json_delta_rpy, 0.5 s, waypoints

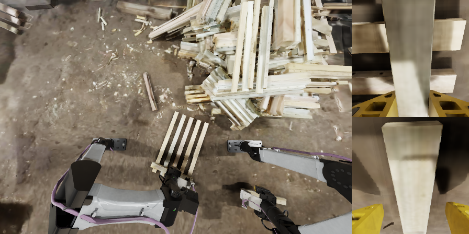R -253 -426 23, -5 -22 -97, 98 -19 0, 61. L -142 24 32, 0 2 -100, -94 34 0, 25. Camera 72 1 606, 16 1 -99, 1 -100 -1

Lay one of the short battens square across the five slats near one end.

{"right": {"position": {"x": 0.1, "y": -2.7, "z": -6.5}, "rotation": {"roll": -1.1, "pitch": -0.1, "yaw": 0.0}, "grip": 0.23}, "left": {"position": {"x": 0.0, "y": 0.1, "z": -0.1}, "grip": 0.42}}
